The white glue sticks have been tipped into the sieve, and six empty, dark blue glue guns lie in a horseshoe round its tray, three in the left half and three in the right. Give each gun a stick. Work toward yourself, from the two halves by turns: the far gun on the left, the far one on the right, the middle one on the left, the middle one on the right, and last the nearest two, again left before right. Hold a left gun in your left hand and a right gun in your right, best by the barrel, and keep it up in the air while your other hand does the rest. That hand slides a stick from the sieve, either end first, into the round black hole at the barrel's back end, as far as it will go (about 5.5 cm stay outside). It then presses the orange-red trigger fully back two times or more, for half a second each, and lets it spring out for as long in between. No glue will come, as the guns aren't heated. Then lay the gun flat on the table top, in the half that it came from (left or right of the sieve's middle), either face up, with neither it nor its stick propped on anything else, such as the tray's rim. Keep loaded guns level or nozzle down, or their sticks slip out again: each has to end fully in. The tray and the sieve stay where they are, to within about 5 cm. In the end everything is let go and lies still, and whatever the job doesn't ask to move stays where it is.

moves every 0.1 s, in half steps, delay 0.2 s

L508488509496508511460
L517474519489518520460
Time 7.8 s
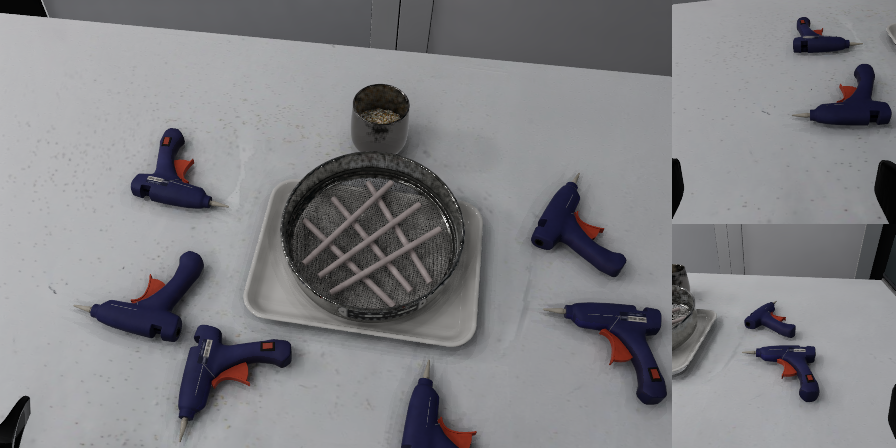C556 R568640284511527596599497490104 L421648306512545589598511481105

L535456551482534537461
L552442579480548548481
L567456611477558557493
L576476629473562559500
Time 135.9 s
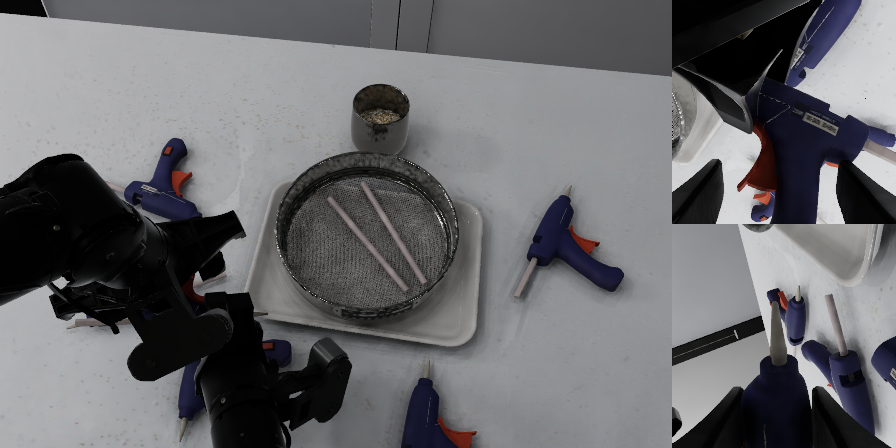C556 R470660332469529591482592464030 L463647330505594534410519461071

R502504498504496485490 L484502499497504509500
R502504498502496488490 L488500498499504506500
R502504498501498492490 L492500499
R502504498 L494500501
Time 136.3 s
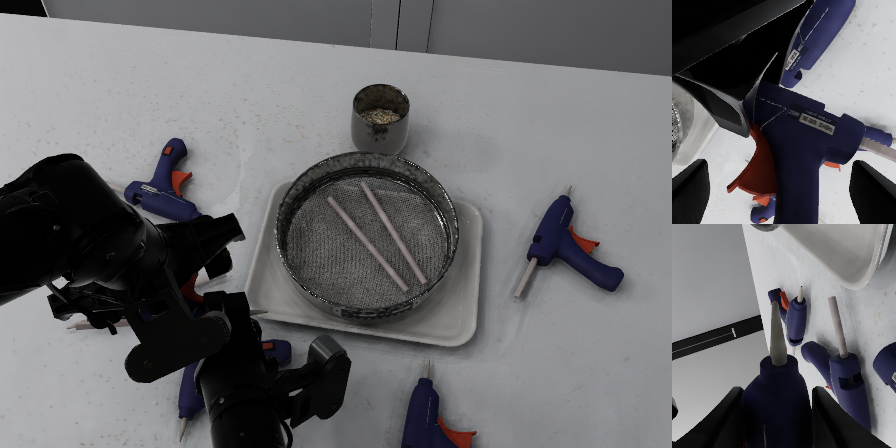C556 R470660332469529591488593466030 L463647330503594533409516463076

R502504498 L496500503
R504508501491496497490 L497474492
R509512503483492495490 L497448482
R516520499463480486490 L509408492514512500476
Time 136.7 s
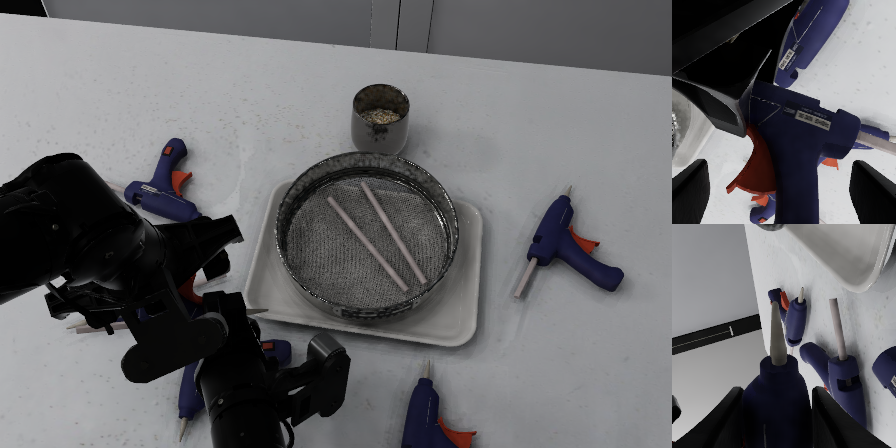C556 R470660331469529590490593466030 L462647330503594533409516463076

R525524494448468478490 L523384504526524498476
R536522472439454474490 L549382537550544496487
R542518450437444472490 L569392564566558495500
R559512425438434470490 L546448545555538491500
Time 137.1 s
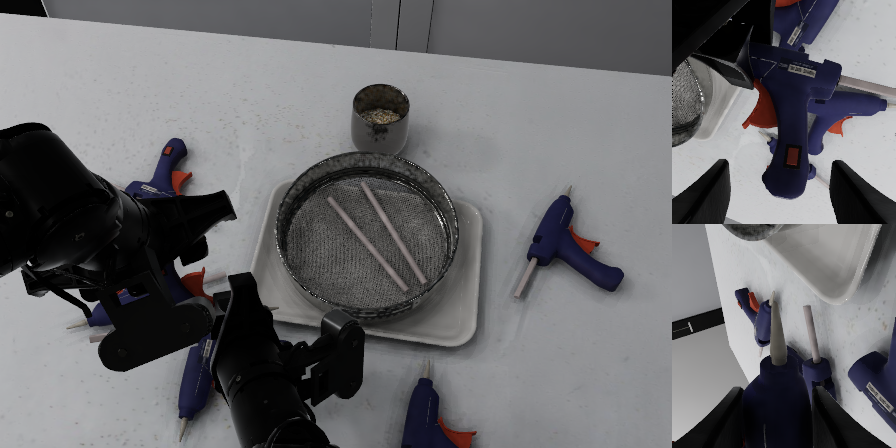C556 R474662331461552576503583445030 L464631330507590543406520474053

R570508407442428467490 L517494515536512486500
R602508394447420460490 L477566469498482490500
R628510390452416455490 L456612442471468497500
R655522407459420448490 L468642428455482511500
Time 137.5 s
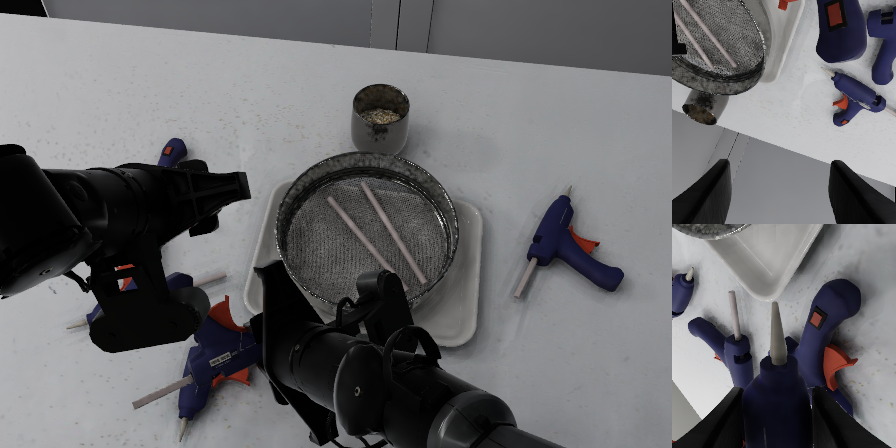C556 R486661319450578539539560430030 L466627334517578561404527492052

R670532425464424443490 L483654420449504523500
R681538456472426442490 L505646422450526527500
R685534479478426443490 L514636427454538528500
R683528502483416446490 L517600442467536520500
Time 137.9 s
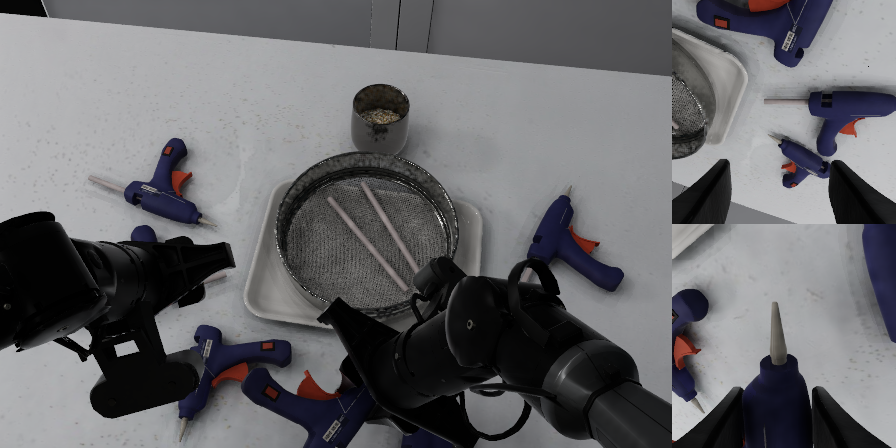C556 R513664307467594504580530448030 L462649324506591541402514483052

R679524513482406452490 L517574457476530512500
R655514531484396464490 L514544473487518504500
R634508541486390474490 L510526484492510501500
R604504554489386486490 L506516489496504499500
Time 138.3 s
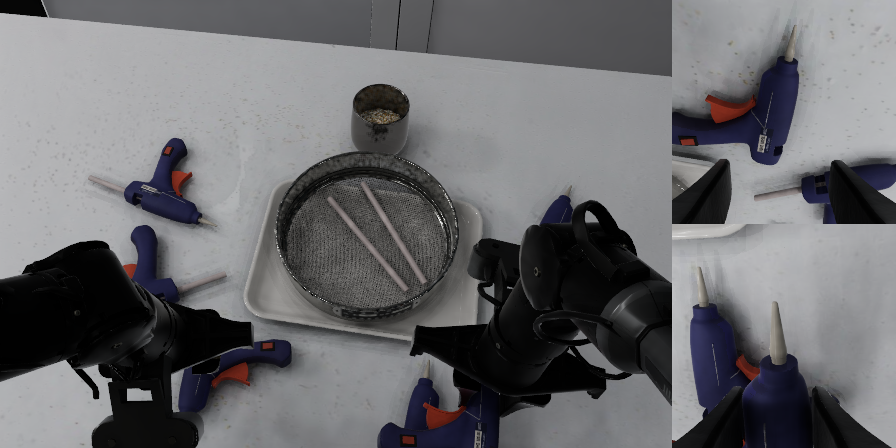C556 R542667312495599491600504493030 L463661318502596527400503499052

R585502561492384491490 L504514489
R570506567493384495490 L504514489
R562508571495386497490 L505512491
R562514571493388497490 L505510493
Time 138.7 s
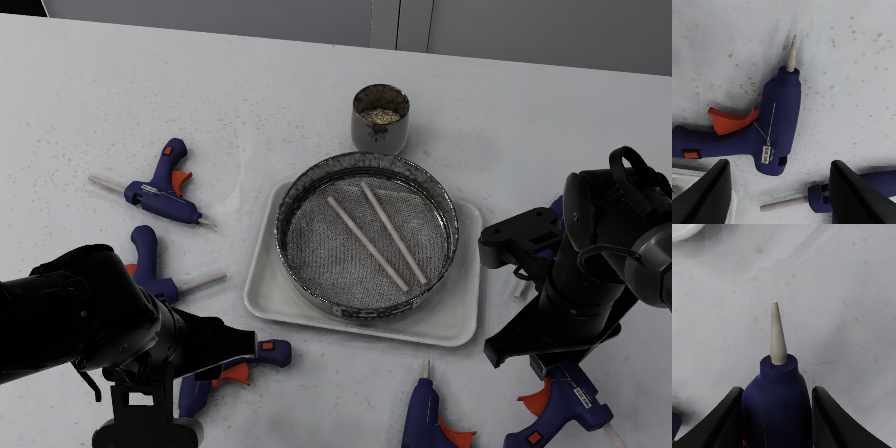C556 R557667324508599493584497555030 L463661317503597526400503501052

R564520570493388495490 L503506495
R551548550493416495490 L501504496
R535576531493444497490
R518578513494474499490
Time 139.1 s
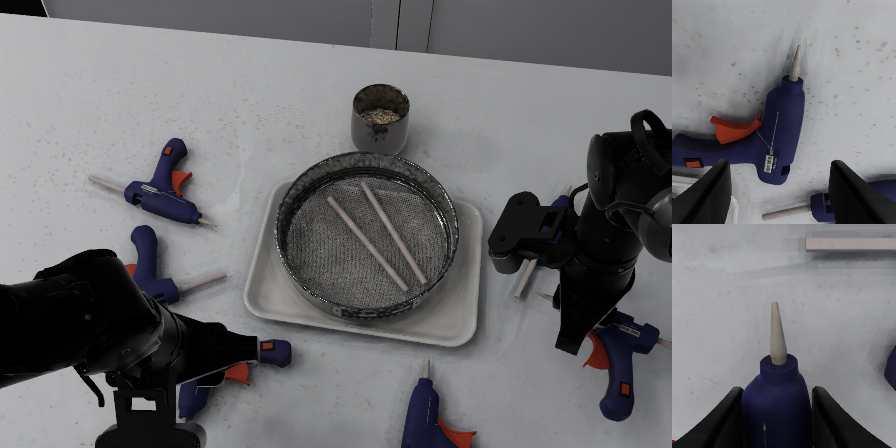C556 R566669337512599498536497593030 L464662316503597525400503501052

R509568503496490499490
R507542493494498499522
R504524489494502499522
R502516489494502501519
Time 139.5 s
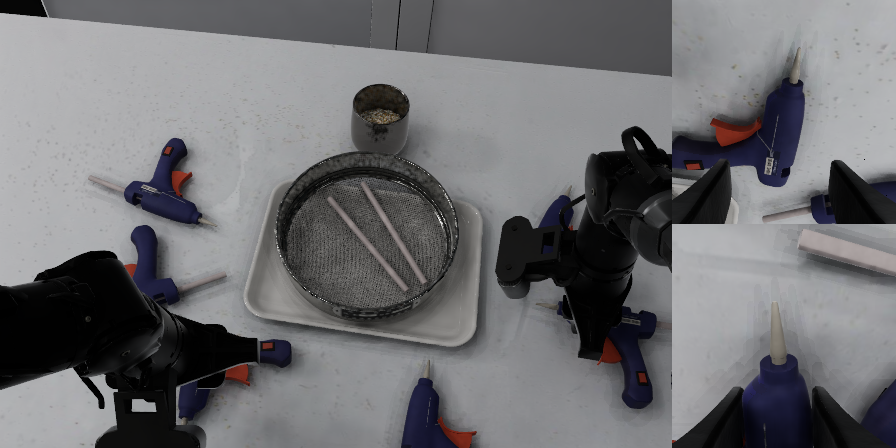C556 R567679340513599501526496597032 L464662316503597525400503501052

R502514488492502501500
R502514486492502501500
R502514486492502501500
R502512489494502501500
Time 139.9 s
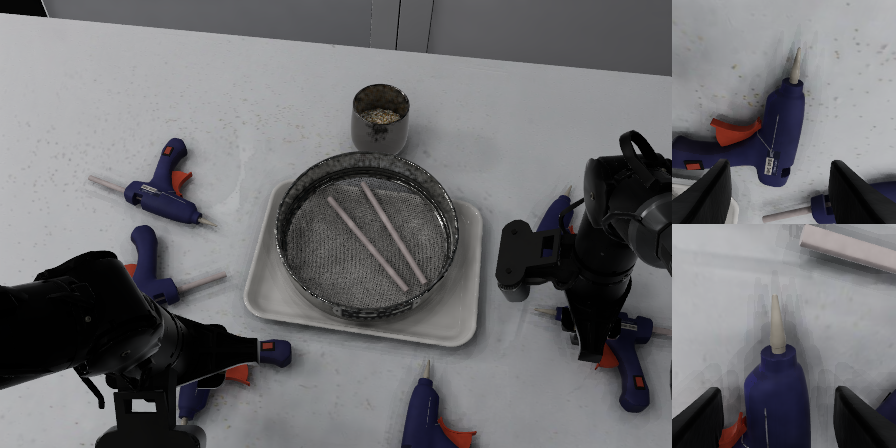C556 R568679340513599501525496597051 L464662316503597525400503501052

R501510492
R501506494
R501502494
R499500496
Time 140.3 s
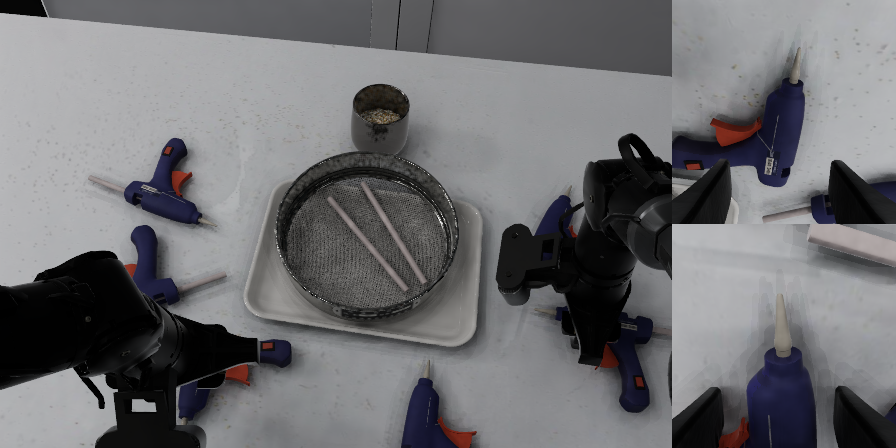C556 R568681340513599499525497597051 L464662316503597525400503501052

hold
hold
hold
hold
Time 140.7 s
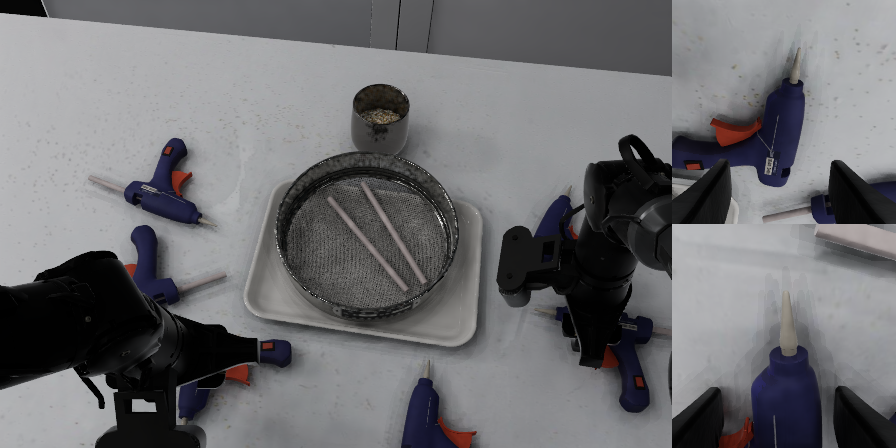C556 R568681339513599498526498597051 L464662316503597525400503501052

hold
R500470500 L498526500499504504500
R500440500 L498554500499510506500
R465412522513518504468 L496578501499516506500
R431392548530534509468 L497586505503520506500
R384404568539558518481 L499568506503518506500
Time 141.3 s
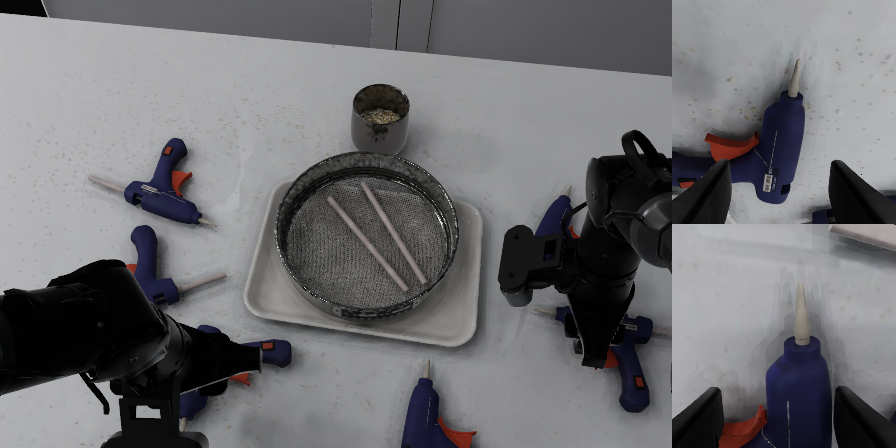C556 R567676338513599497527500596039 L464670315502597523400501503052

R352422575543572525500 L501550506505514503500
R332438572537578528500 L501524506504508501500
R327446571529580530500 L501510504
R344464572525572528500 L501502504502502500460
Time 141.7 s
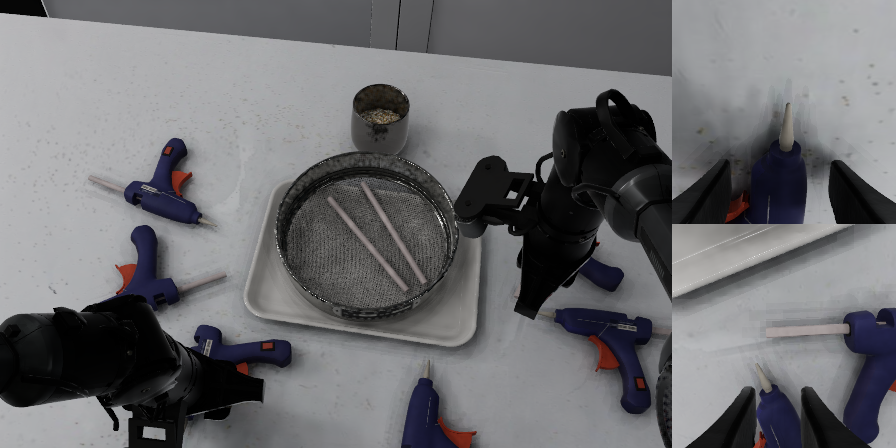C556 R548664347505599512559487580020 L463679316502597523401499512052

R363490565519564527500 L498502502500502502460
R400506547511548520500 L496502501500502502462
R429508536509534515500 L496502501500500502472
R462500525508520509500 L496502501500500502472
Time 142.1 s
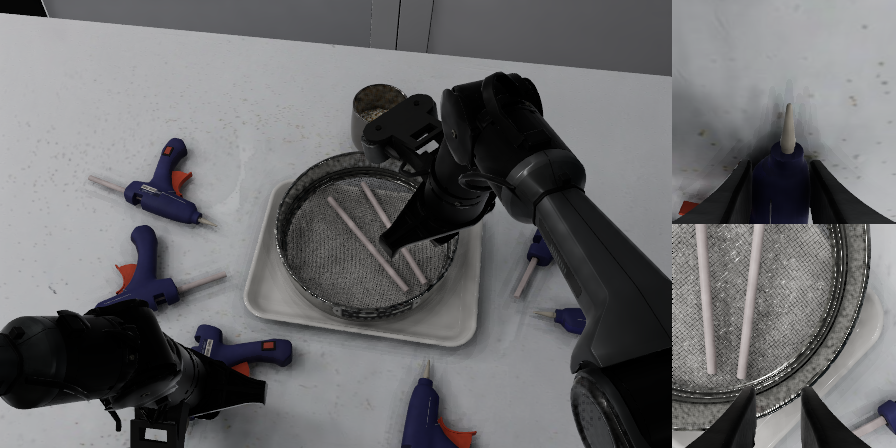C556 R525661357499598522585490552020 L464679316503597524401500512029

R482494515507510505500 L496502501500500502472
R492490511506504501500 L496482501500496500490
R494490511506500501500 L498460502500490500490
R494490511506500501500 L500422502499484496490
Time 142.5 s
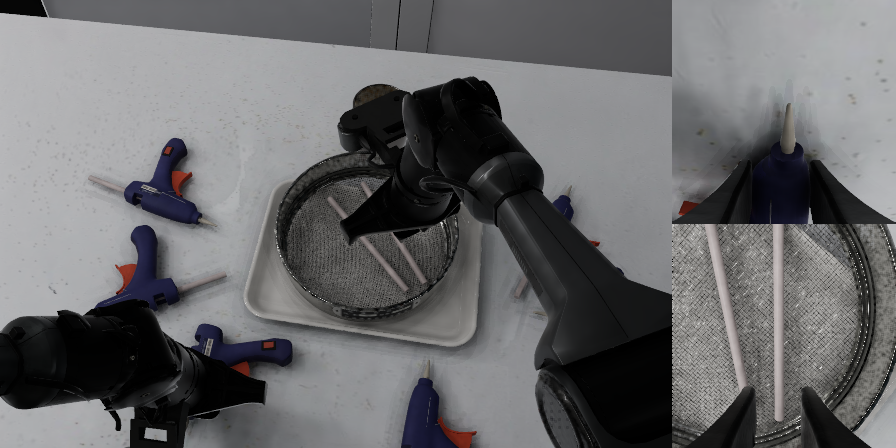C556 R521663358497598522589492544020 L464679316503597525401499513029

R494490511506500501500 L507386503499478492490
R494490511506500501500 L511388502500480490490
R495492509 L508406499500486490490
R497496507 L506442499499492494490
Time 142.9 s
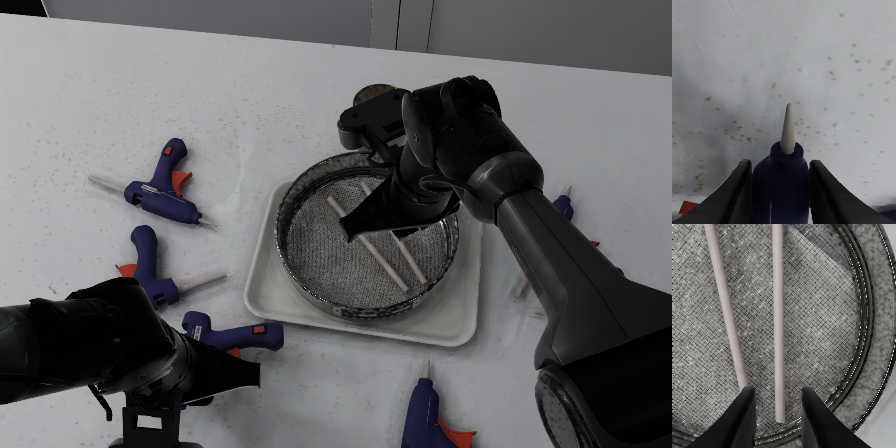C556 R520662359497597523589492544020 L463667316500597524400499504029

R498498502 L506464501499496494490
L509478505501498494490
L509480507503498493490
L509480507503498493490
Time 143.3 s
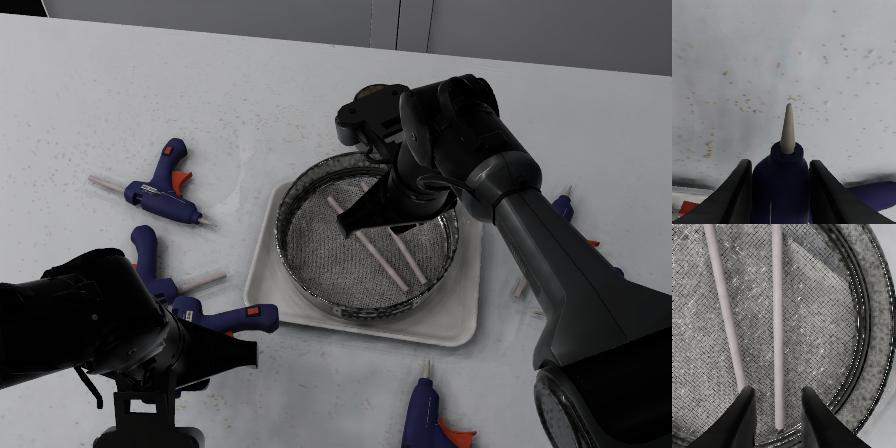C556 R520662360497597525589491544020 L463662315500597523400499501029

L509480507503498493490
L507484505503498493490
L505490503
L502496502
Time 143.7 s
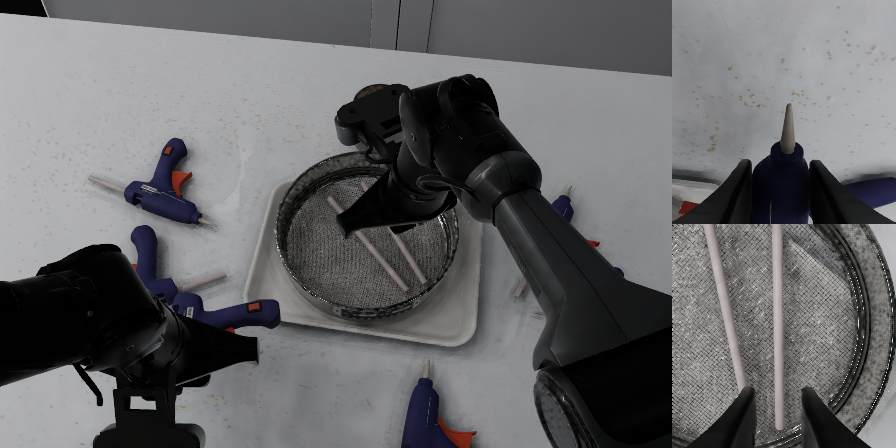C556 R520662360497597525589491544020 L464660316502597524400502500029

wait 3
R510528486489500496500
R520556474481500493500
R520584476481500493500
R521604480485500494500
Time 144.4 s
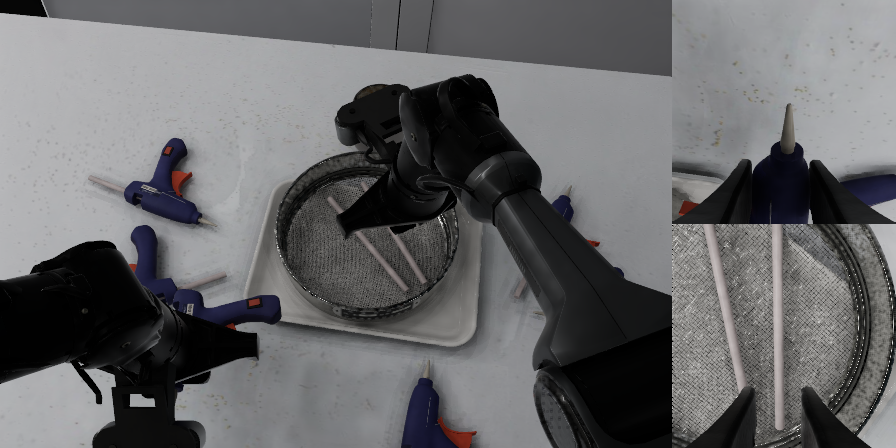C556 R520663360498597523589492544020 L464660316502597524400502500029

R516590489491500497500
R510566498
R506536501
R504518501
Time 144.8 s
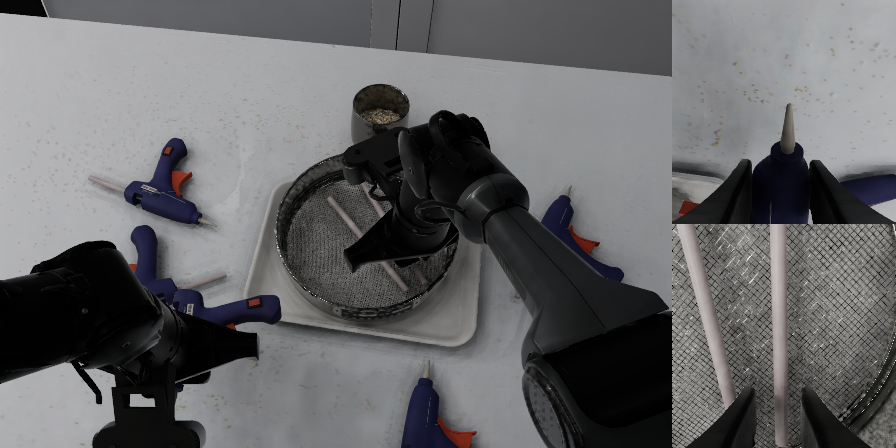C556 R523677357500599517590492544020 L464660316502597524400502500029

R504510499
R504510497
R505510495
R505510495
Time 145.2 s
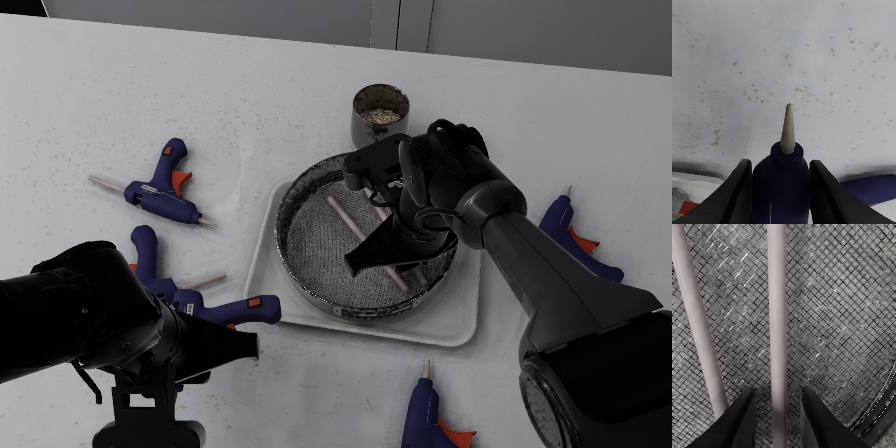C556 R523678357500598518590492544020 L464660316502597524400502500029

R505510495
R505510495
R506508497
R506508497
R504508497
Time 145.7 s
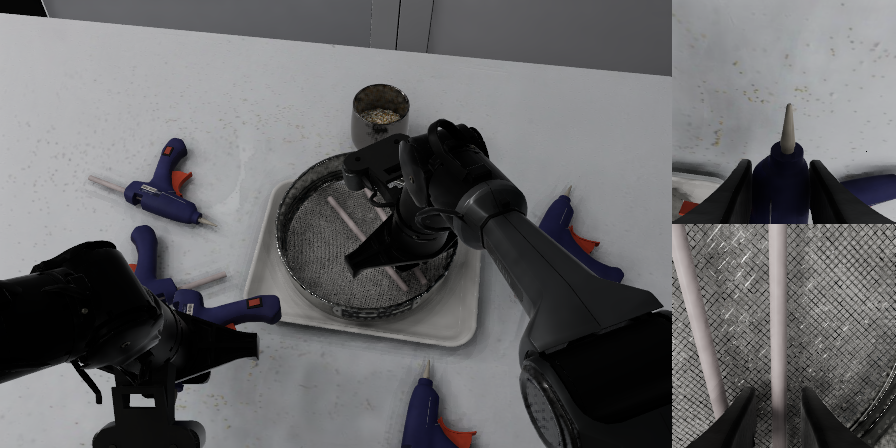C556 R523678357500598518589492544020 L464660316502597524400502500029

R504508497
R504508497
R504506497
R504506497
R504506497
R504506497
R504506497
R502506498
R502502498498502498480 L519496505511506508490
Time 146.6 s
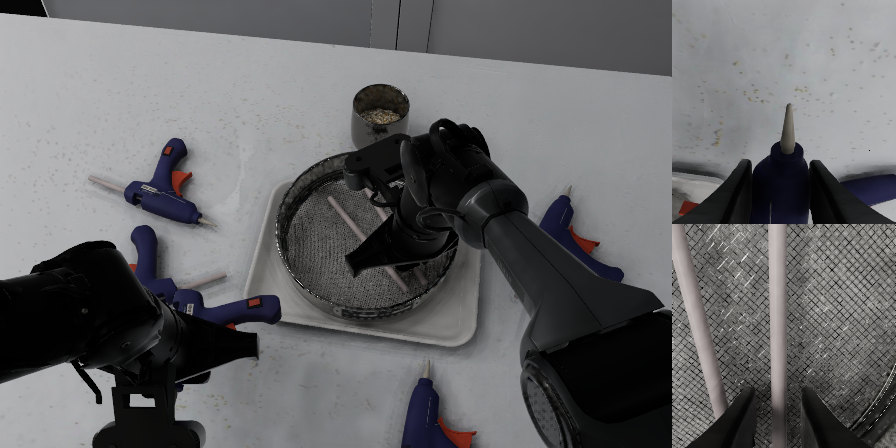C556 R523678357499598518589493544020 L464660316502597524400502500029

R502500498498500498480 L536492510523512514490
R502500498498500498493 L578480518548522520490
R502500498498500498495 L607474523567528523490
R502500500500500498495 L622470528583530523490
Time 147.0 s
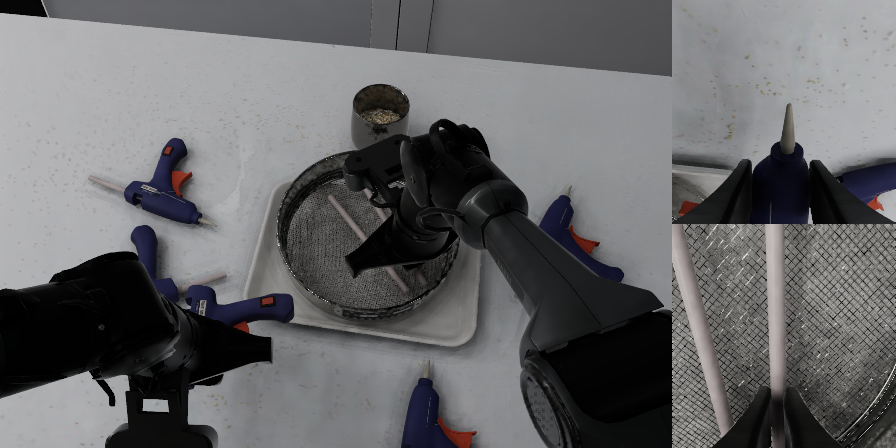C556 R523678357499598518589493544006 L470658317500594534400497506029

R502498500500500498495 L625466534591530521490
R500482500 L615468534590528516490
R500464498 L609466533585526510490
R500424500504498497495 L587470524565522503490
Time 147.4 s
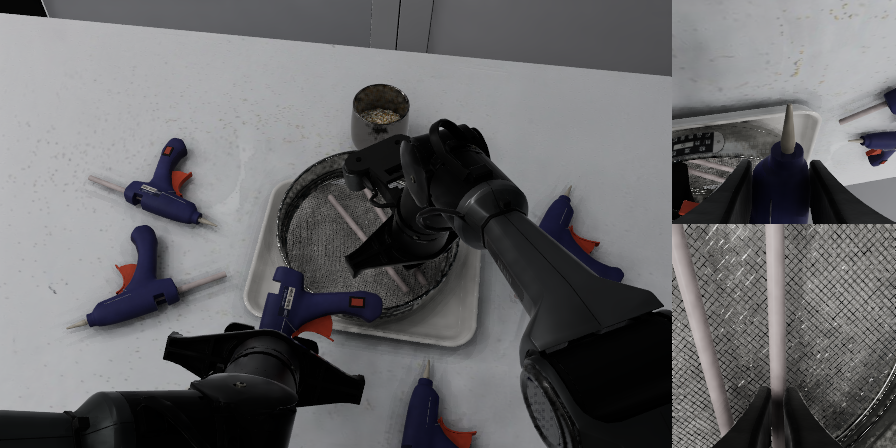C556 R523678357499598518589493544006 L490656320499570572404479519029

R497386505510496496495 L567474515551518500490
R510364535535474480495 L540482508530512499490
R523350565559454466495 L519488503518506499490
R521356580571434452495 L509492503510502500490
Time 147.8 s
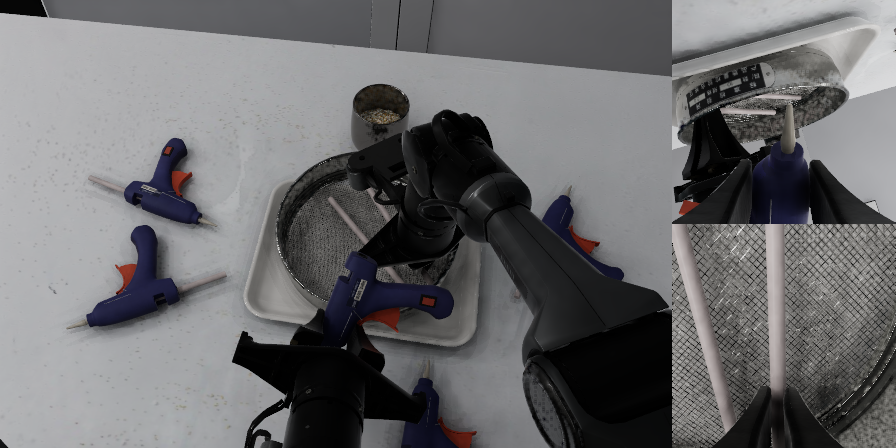C556 R525672356504599515588489546006 L501654323507547588407472523029

R509370582572424445495 L504494501506500501490
R490376573568416446495 L502494502506500501490
R474376565565412449495 L504494499506502501490
R462378553563408453495 L502496500
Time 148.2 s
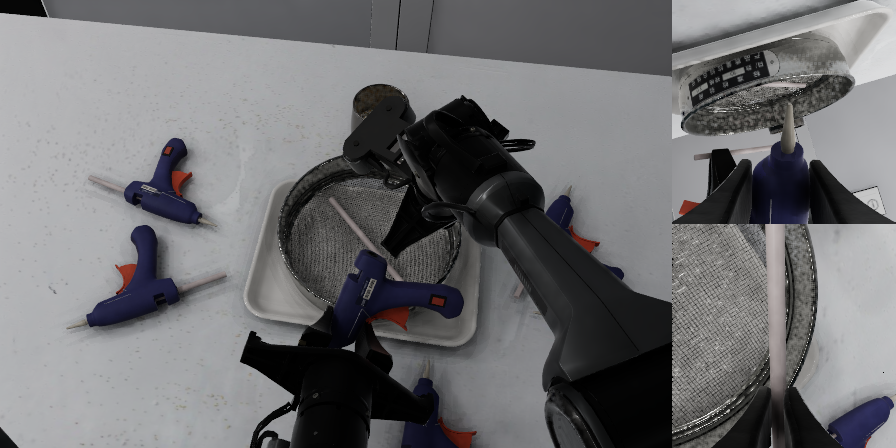C556 R531657367518585550557450565006 L502653323508545589407472523029

R454382542560406456495
R458390525560404460495
R466396514563404461495
R480382501569408462495
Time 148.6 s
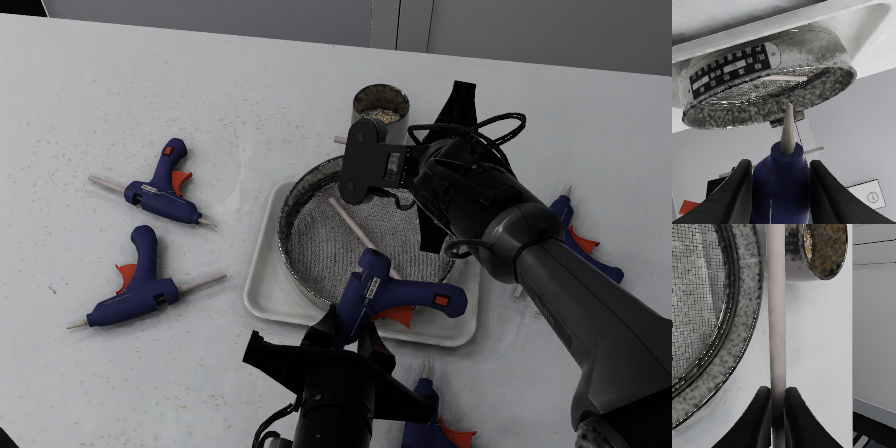C556 R527648374504566575506425565006 L502652323509543590407471523029

R485364492577412463495
R483338481585420460495
R477322469588424457495
R466318453588426453495
